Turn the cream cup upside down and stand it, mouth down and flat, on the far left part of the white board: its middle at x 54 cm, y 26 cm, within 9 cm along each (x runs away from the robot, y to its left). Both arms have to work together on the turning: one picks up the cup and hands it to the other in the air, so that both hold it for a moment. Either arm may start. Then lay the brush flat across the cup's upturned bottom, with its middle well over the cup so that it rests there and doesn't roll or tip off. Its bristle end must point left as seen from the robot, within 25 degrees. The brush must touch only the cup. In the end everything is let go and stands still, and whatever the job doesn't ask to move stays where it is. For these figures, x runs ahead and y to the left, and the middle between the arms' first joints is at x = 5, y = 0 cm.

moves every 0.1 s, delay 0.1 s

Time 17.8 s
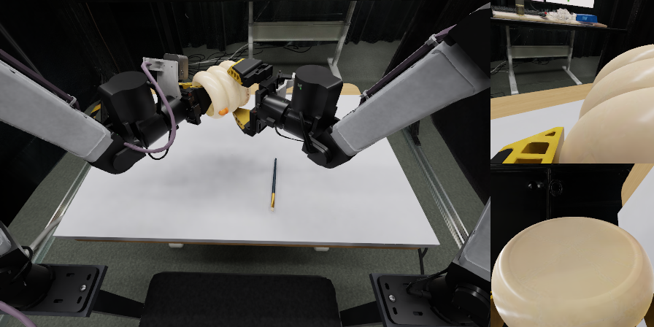C552 R491574360422505562505600498091 L477578367549506587586482452016

R500500501500500500460
R500500501500500500460
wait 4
L501500500500500500523
L501500500500500500523
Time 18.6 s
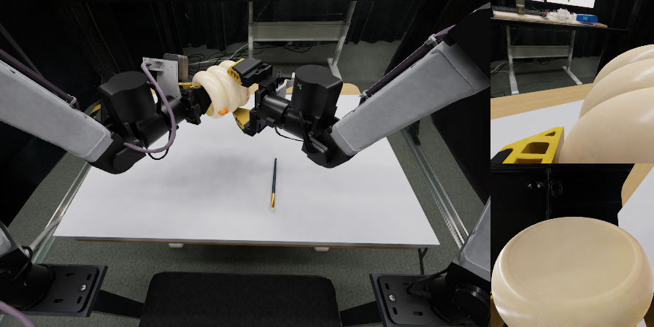C552 R491574360422505562506600499091 L477578367549506587586482452020

L501500500500500500517
R502500499
R502501499 L498500502
R501500499 L498500502
R501501498 L491500489
R501500498 L483499477
R501501499 L475499465
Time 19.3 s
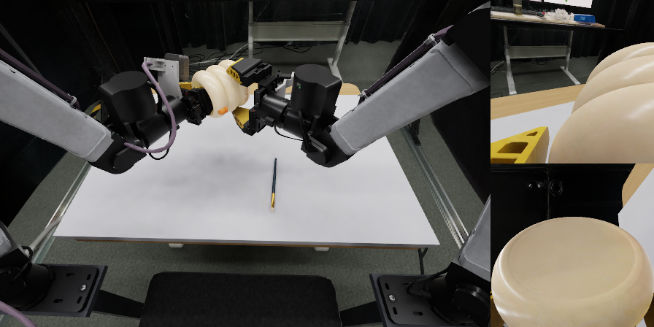C552 R490574360422505562506600499091 L477579364551508586585482451037

L472493460500499500500
R501500498 L470491460500498500500
R501500498 L476494471
R496502500504500497490 L476498476492496503500
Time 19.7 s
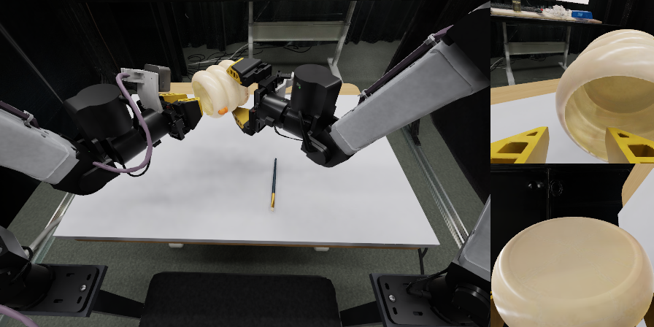C552 R490574360422505562506600499091 L470576352552507585585482450037

R490503502507499493490 L474503477484494507500
R482505506512499488490 L471493476483493506500
R473505509516498484490 L474485481485493504500
R468503510520497483490 L478483487485492504500
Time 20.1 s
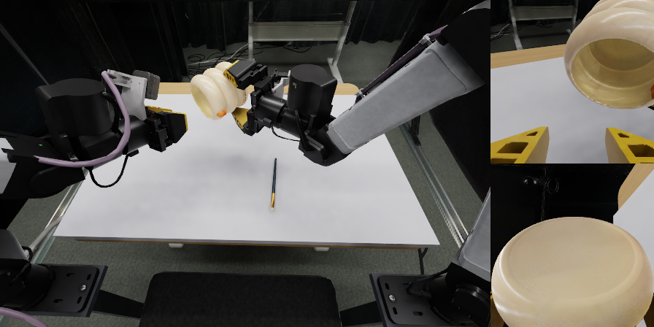C552 R487576361421509561516599506091 L462581343545538581589485457037

R468502510522497482490 L481479490486492503500
R469503511523498481490 L480478491487492503500
R470504511523498481490 L480480491486492503500
R470503511523498481490 L481482491486492504500
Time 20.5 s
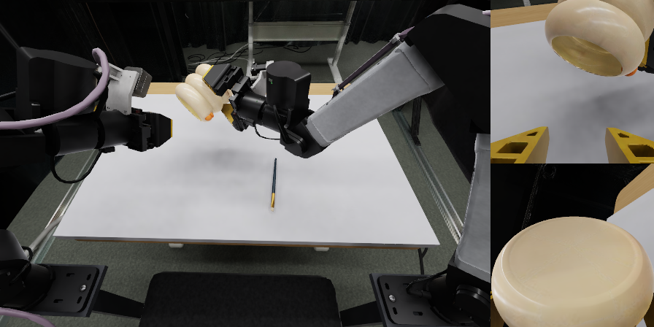C552 R478579364420512559533591526091 L456579337536561570592487464037

R470503511523498481490 L480483492485491504500
R469502511523498481490 L480484492485492504500
R469503511523498481490 L481487492484492504500
R469503511523498481490 L482491491483492505500
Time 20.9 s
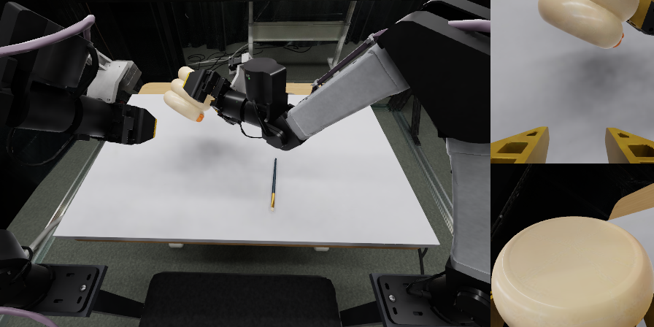C552 R469581367421516559548575545091 L449575331524578557596491473037

R469503511523498481490 L483493490482493505500
R469503511523498481490 L483493491482493506500
R470503511524498481490 L483493491482493506500
R470504511523498481490 L483494490482493506500
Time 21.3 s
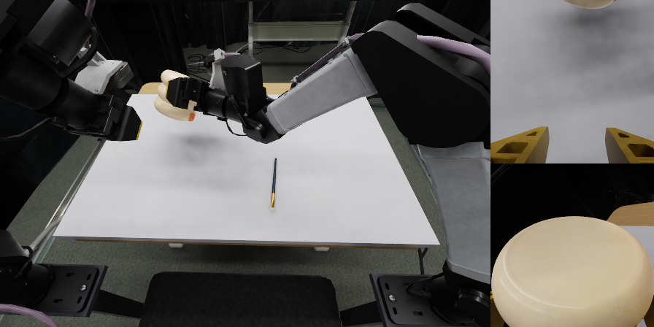C552 R460584371421519559559553561091 L443574326511592537598497479037

R470505511523498481490 L482495489482493506500
R469504511523498482490 L482495489482493507500
R469504511523498482490 L483496489482493507500
R470506510523498481490 L489497495489495504500
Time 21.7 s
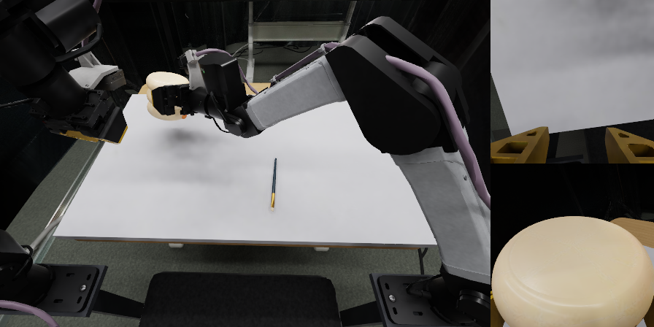C552 R451586374423522560564527572091 L437572321499599513599504484037

R470507510523498481490 L495498500496496501500
R477515508518499486490 L497498502
R485521505513500491490 L497498502
R491525503508501494490 L496499501
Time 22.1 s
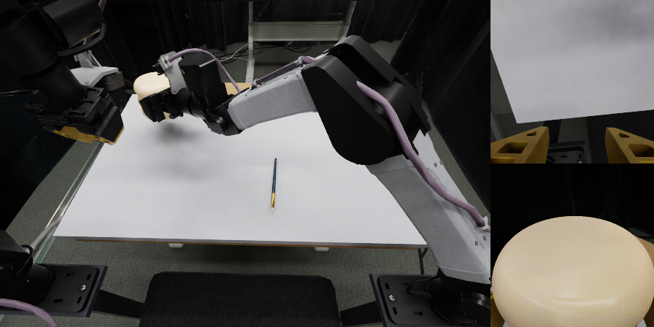C552 R445591377425524561564504577091 L437572321498599510599504485037

R493519503506501496490 L496499501
R493512502504501499490 L497499501
R493505501504501501490 L498499500
R493503500503500502490
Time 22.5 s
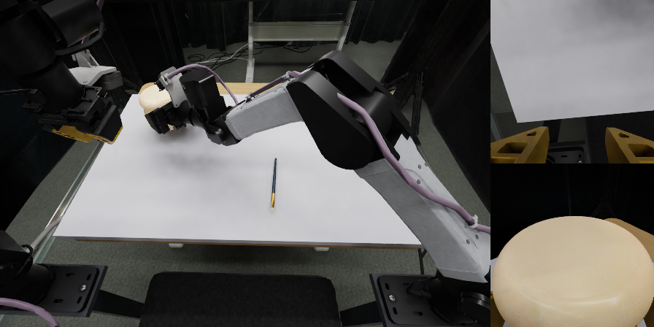C552 R445598378426525562564498577091 L436572321498599510599504487037

R493505500
R493508499
R493509499
R493508499
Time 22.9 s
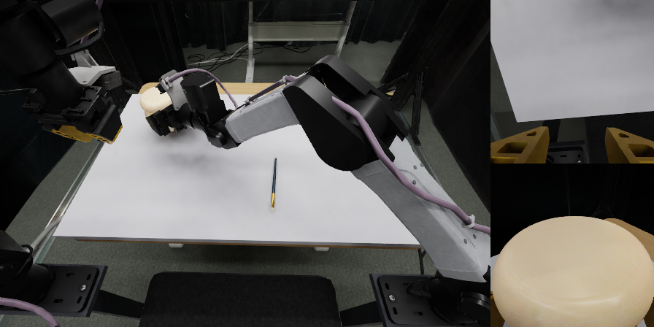C552 R445601378426524563564497577091 L436572321497599510599504488037

R494505499
R494501499
R493500499
R493500499
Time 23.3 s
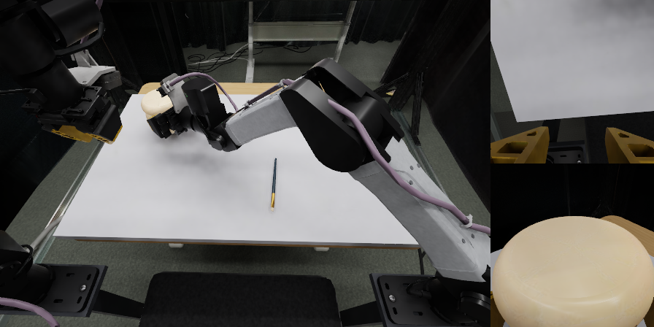C552 R445602378426524563564497577091 L436572321497600510599504488037

R494500499
R495500498
R497500499
hold
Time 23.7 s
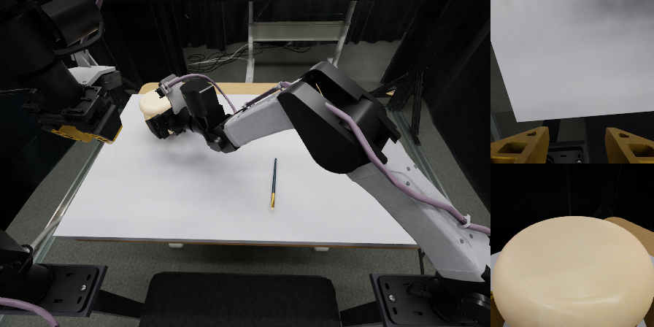C552 R443602377425523562564497577091 L436572321497600510599504488037

hold
hold
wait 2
R500500501500501500514
R500499501500501500505
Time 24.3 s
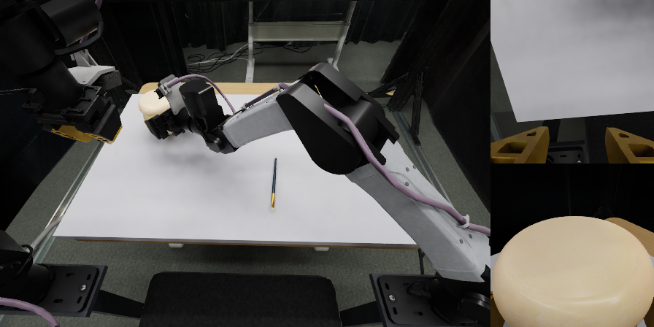C552 R443602378426523563564497577091 L436571321498599510599504488037

hold
hold
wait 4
R509500492
R518499485
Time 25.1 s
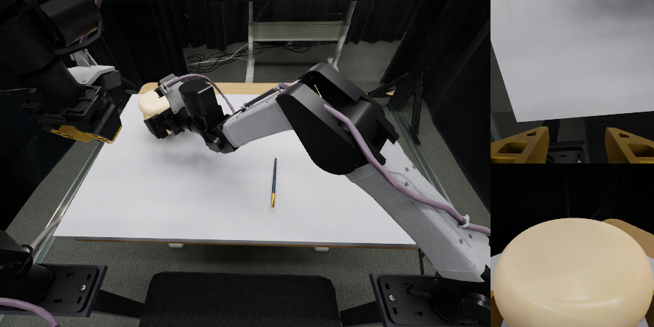C552 R443602378426521564565497576093 L436571321498599510599504488037

R530498477
R535484474
R531467478
R533461484502501503500
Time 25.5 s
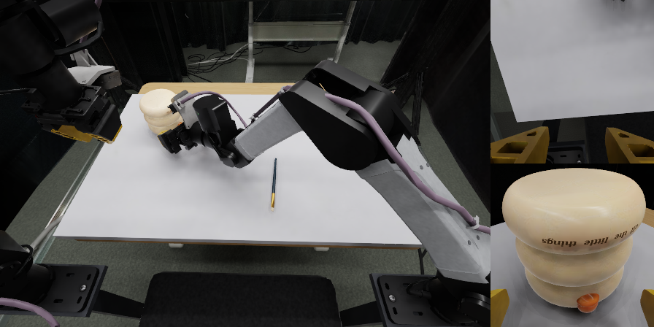C552 R453607370427526563565497576093 L436571321498599510599504488037

R538465487502503503500
R544471488501504502500
R534478492500504501500
R537478496500504501500
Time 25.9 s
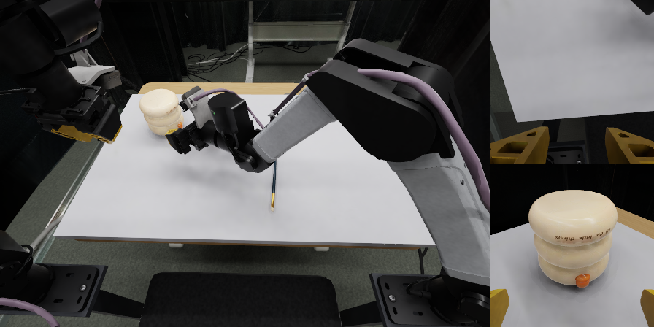C552 R462601364427524564565497576093 L436571321498599510599504488037

R542476496501505502500
R549474494501506502500
R537476496501505502500
R537477495501505502500
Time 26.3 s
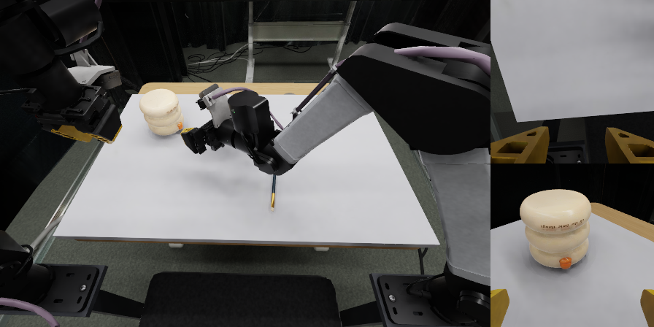C552 R473597362430524567569497573093 L436571321498599510599504488037

R541478492500505501500
R549478491500506501500
R538478495501505502500
R538479495501505502500 L508501501
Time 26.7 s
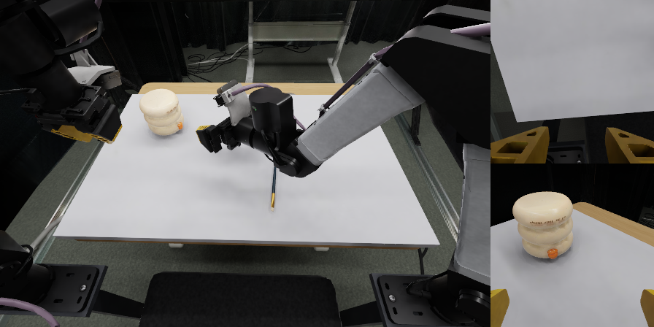C552 R484592360433524570572496569094 L436571321498599510599504488037

R542483491500504501500 L517502502
R549481489500505501500 L524503503
R538482492501504502500 L521505502
R536482491501503502500 L527508504
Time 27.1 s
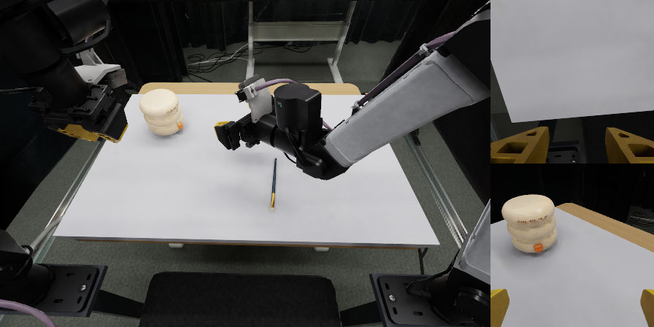C552 R495588358437523574575496566094 L440571321498600509599503488037

R540486488500503501500 L536508506
R547485486500504501500 L544509507
R535487489 L532509505
R534490487499502500500 L532510505
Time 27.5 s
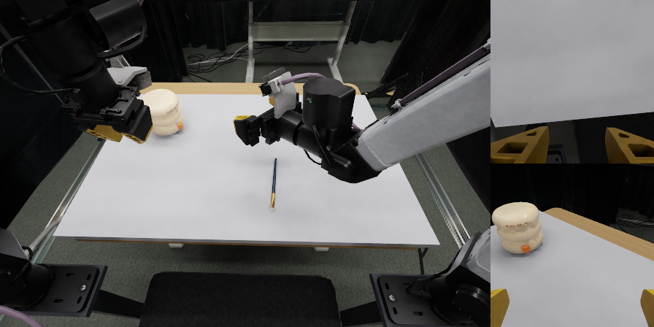C552 R507583356441521578579497561094 L452573322499600509599503486037

R538493485498502499500 L536510506
R546490483499502500500 L544512507
R534489487 L531511505
R532492485500500500500 L531512505
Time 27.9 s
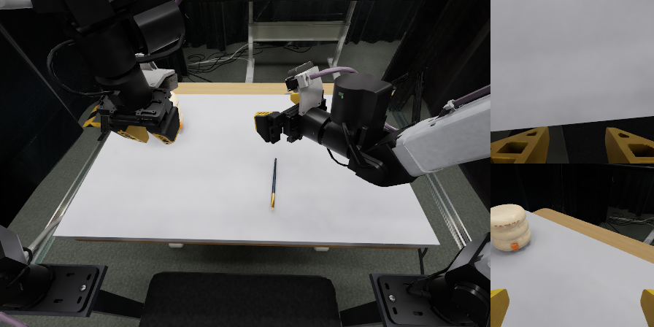C552 R518579354445521581582497557094 L463575323499600508599502487037

R535496483498501499500 L535513506
R543493481499502499500 L543516506
R532492485 L531515504
R531494484501500500500 L531515505
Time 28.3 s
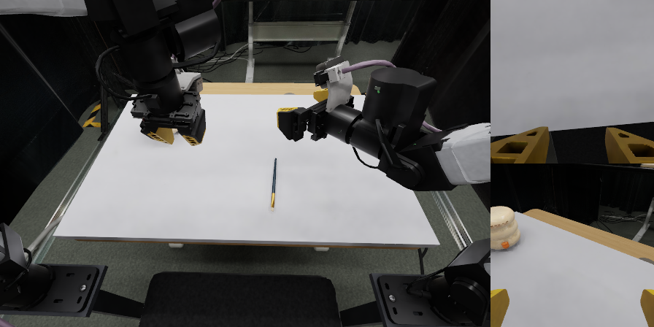C552 R529575351449521583585498553094 L474578324499600508599502487037

R534499482499500499500 L535515506
R541497481499501499500 L542519505
R528496484 L531518503501500503500
R527497483500498500500 L530519503
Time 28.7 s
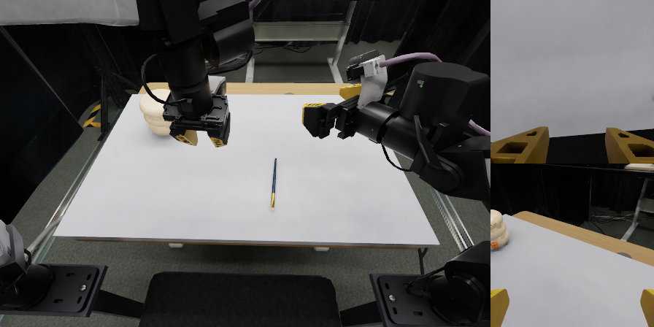C552 R541571349453520586587498548094 L484581326499600508599502488037

R531502481498499499500 L534518505
R538498480499500499500 L541522505
R524497483 L530521501501500503500
R522499483501497499500 L528523501500500504500
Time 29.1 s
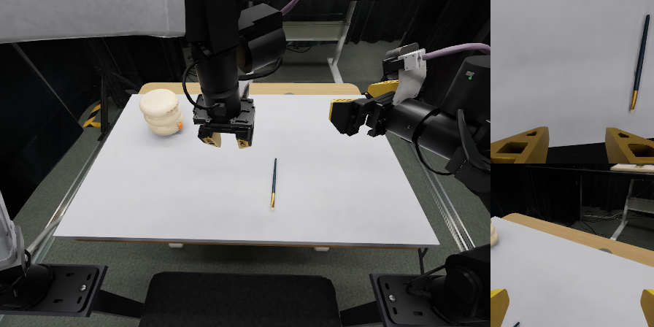C552 R552569346457522588590499544094 L494584328500600509599501488037

R526503482499498499500 L532522502501500503500
R532499481 L537525503501500503500
R521499483500497500500 L528525499500500504500
R514499485500495500500 L523524499500500505500
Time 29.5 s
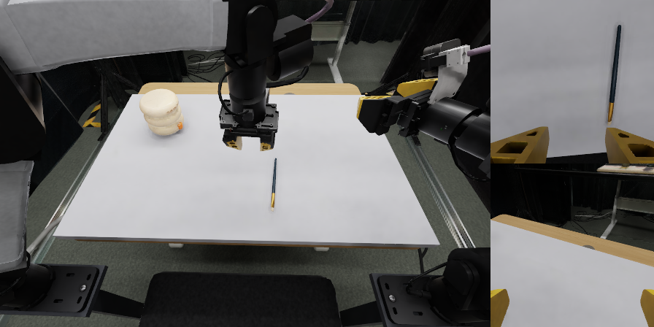C552 R565567343462523590592499539094 L506588329501600509599500488037

R512497486501495500500 L521520499501500504500
R512494488502496499500 L521520499501500503500
R509491489503496499500 L517521498501501504500
R506490491503496499500 L514521498501501504500
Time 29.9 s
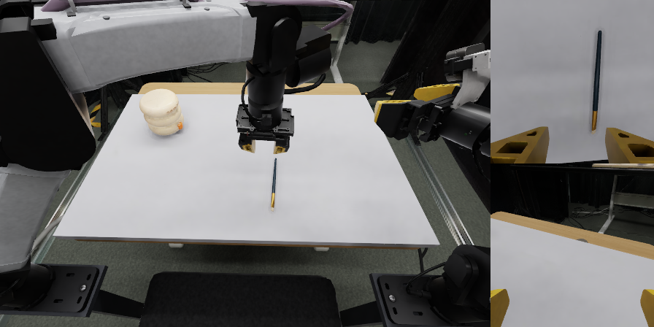C552 R571567340462524589592501539094 L512590330501600509599500489037

R504490492504496499500 L512520498501501504500
R503491492503496499500 L510519497501501504500
R504492492503497499500 L510518497501501504500
R504491493503497499500 L509518497501501505500
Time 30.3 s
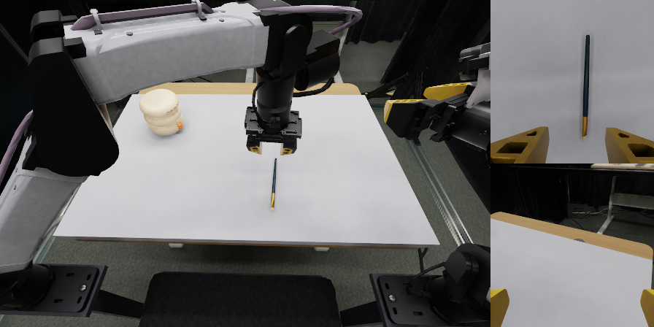C552 R573566339462524589592500539094 L515592330501600509599500489037

R504491493503497499500 L510519497501501505500
R501493494503497499500 L507519497501501504500
R498494494503496499500 L505518496501501504500
R497495495502497500500 L501516496500500505500
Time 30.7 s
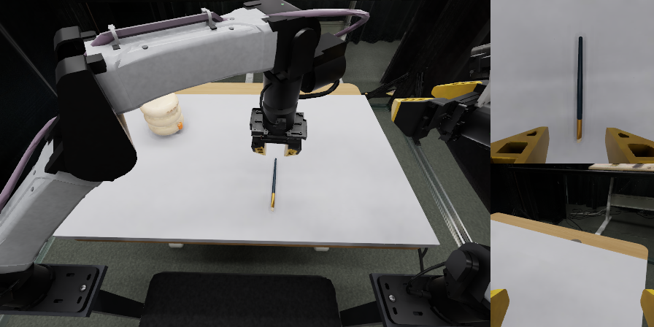C552 R575565339462523590592500539094 L517593331501600509599500489037

R497495495502497500500 L502516496500501504500
R498495495502498500500 L502517496501501504500
R498495495502498499500 L501517496500501505500
R498496497 L500517496500501505500
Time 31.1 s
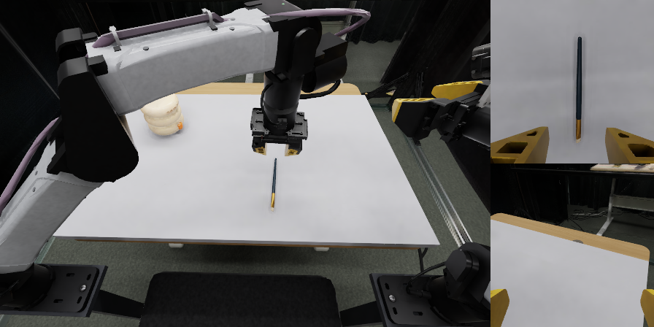C552 R575564338461523589592500540094 L517593330500600510599501488037

R498498498 L500513498500500503500
L500503500
L498498500
L499498500
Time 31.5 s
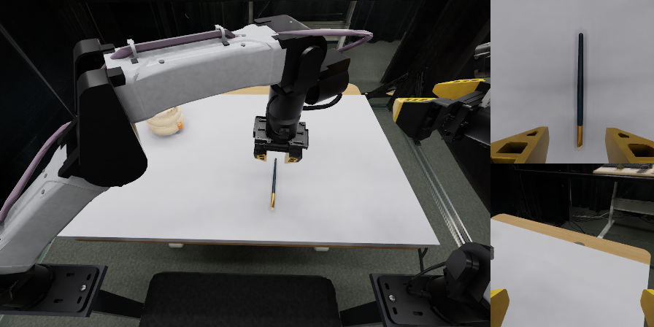C552 R574563338460522589591498541094 L517597330497599509599504488037

L499498499
L500497500
L500497500
L500496500
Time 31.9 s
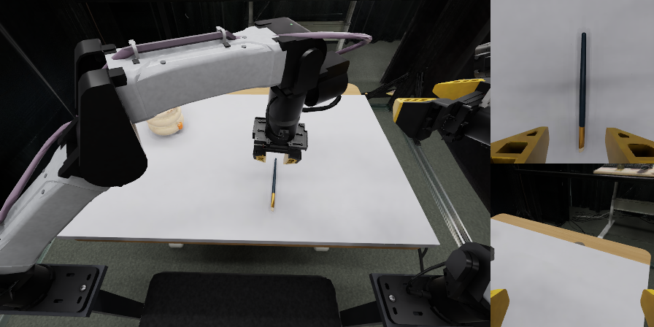C552 R574564337460522589591498541094 L517598330496599509599505488037

L500496500
L500495500
L501493500
L501492500
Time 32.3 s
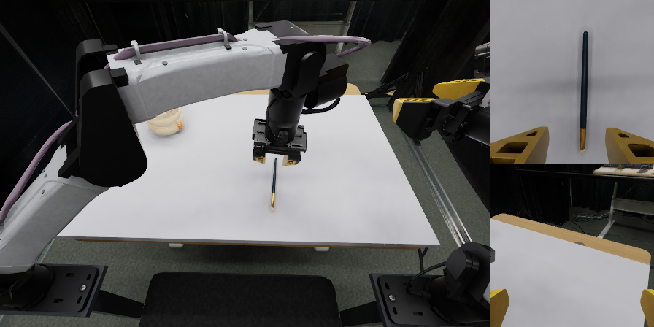C552 R574564337460522589591498541094 L517599329495599509599506488037

L503506498497501499500
L504519496494501500500
L503521496494501500500
L502530494493501501500
L500537492492501503500
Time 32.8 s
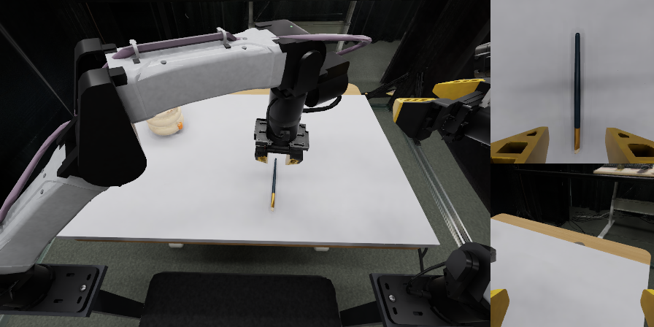C552 R574564337460522589591498541094 L518600329498600508599503488037

L499537491491501503500
L499536493492501503500
L497534493492501504500
L496534493493501504500
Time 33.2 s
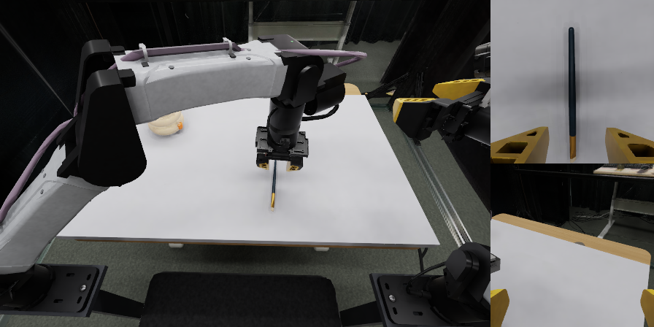C552 R574564337460522589591498541094 L519604328499600505599502488037

L496535493494501504500
L495535493494501505500
L496531494495501504500
L497530495495501503500
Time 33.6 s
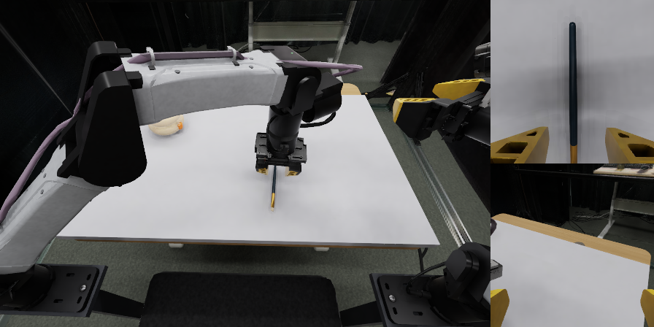C552 R574564337460522589591498541094 L519608328499600504599502488037

L495531494495501504500
L496526494495501504500
L496523494495501504500
L497521495495501503500
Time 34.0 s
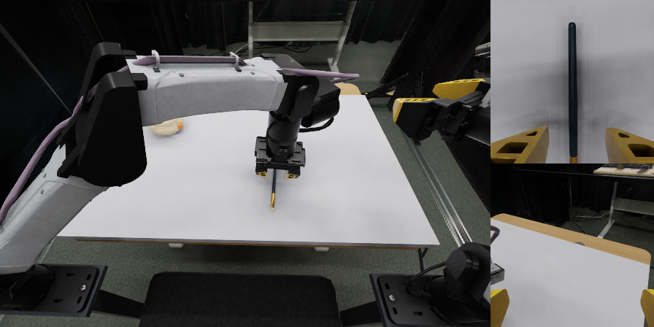C552 R574564337460522589591498541094 L519610328498600504599502488037

L496521495495501503500
L496521495495501503500
L496521495495501504500
L497519496496501503500
L498515497497501502500
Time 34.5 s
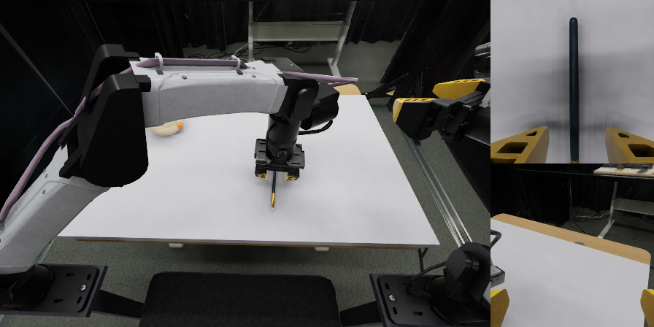C552 R574564337460522589591498541094 L518614327496600501599504488037

L500505499
L500502499
hold
hold
L500502499
L500502499
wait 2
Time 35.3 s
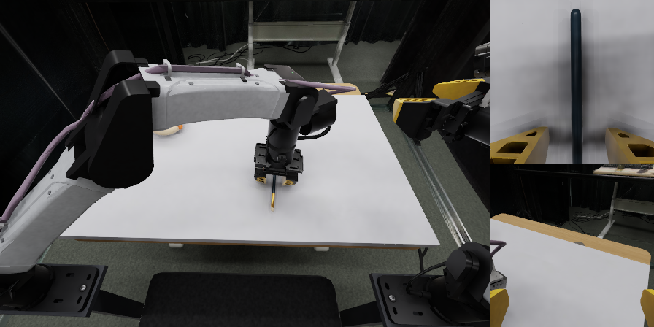C552 R574564337460522589591498541094 L518615327495600501599505487037

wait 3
L500501499499500500463
L500502499499500500463
L498502500500500501487
L497501501501500502495
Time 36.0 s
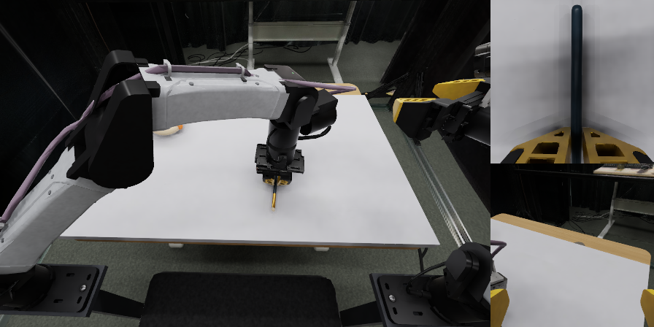C552 R574564337460522589591498541094 L519615326497600499599503487006

L497501502501500502495
L498501501501500502495
L498488502
L498474502
L491458510503506499495
